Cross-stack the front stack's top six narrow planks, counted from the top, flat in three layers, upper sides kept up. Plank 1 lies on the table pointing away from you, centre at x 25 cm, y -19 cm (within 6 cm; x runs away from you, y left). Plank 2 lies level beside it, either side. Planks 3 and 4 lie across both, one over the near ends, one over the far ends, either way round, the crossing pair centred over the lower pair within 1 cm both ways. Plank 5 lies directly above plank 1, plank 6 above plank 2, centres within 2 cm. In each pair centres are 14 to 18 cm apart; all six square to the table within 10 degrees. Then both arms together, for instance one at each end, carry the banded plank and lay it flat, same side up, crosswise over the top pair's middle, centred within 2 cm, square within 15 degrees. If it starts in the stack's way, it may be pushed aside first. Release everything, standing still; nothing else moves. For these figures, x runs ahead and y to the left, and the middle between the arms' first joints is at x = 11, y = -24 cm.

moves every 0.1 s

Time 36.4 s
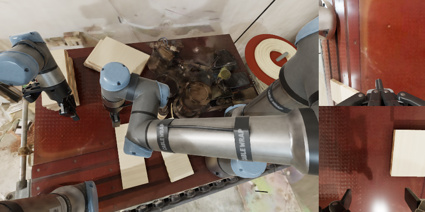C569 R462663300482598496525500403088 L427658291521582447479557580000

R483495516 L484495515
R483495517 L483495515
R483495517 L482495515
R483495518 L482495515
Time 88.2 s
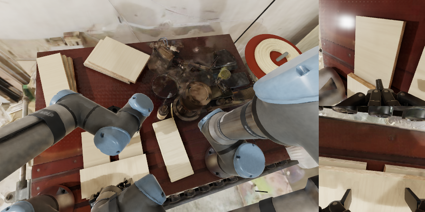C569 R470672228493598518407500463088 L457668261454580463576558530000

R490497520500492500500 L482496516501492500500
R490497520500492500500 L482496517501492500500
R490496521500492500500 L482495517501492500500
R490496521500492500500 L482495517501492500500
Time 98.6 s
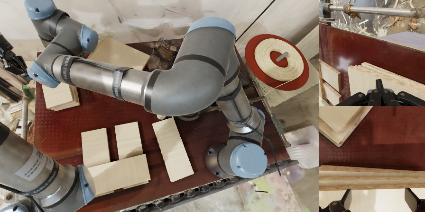C569 R407661347482598493537500407088 L373656333537580453470558576000

R498501505500499500500 L498498503
R498502505 L498498502
R498502505500498500500 L498498502
R498502505 L498498503500498500500
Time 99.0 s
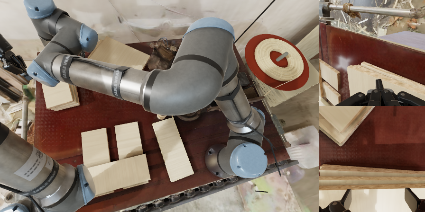C569 R406661348482598493538500408088 L372656334538581454469557576000

R498501505 L498498503
R498501505 L498498503
R498501504 L499499502
R499501503
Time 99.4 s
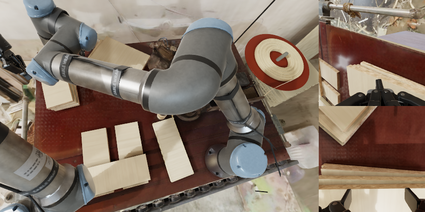C569 R405661348482598493539500408088 L372656334538580455468558575000

R499501502
R500502502
R500502502
R500502501
hold
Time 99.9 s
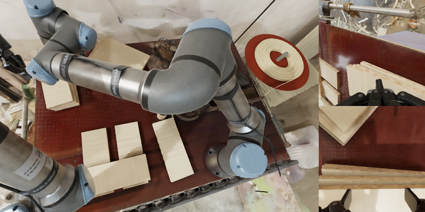C569 R405661349482598493539500408088 L372656334538580455468558575000

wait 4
R500505500 L500506500
R499511500 L501512500
R499517500 L501518501
R499521499 L502521500
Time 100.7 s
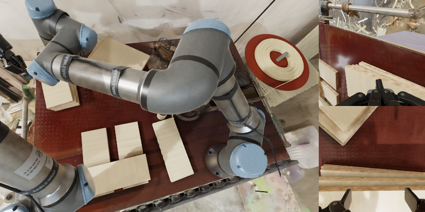C569 R405662349482598493539500408088 L372657335538581455468557575000

R499523499 L502523500
R499524499 L503524500
R499524499 L503524500
R499523499 L503524500
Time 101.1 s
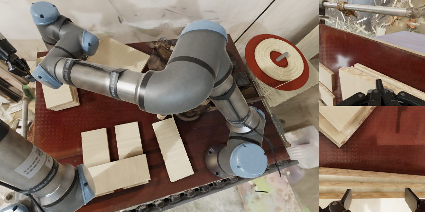C569 R405668349482598493539500408088 L372662335538581455468557575000

R500518499 L502519500
R500516498 L502516500
R500515498 L502514500
R499511498 L503511500
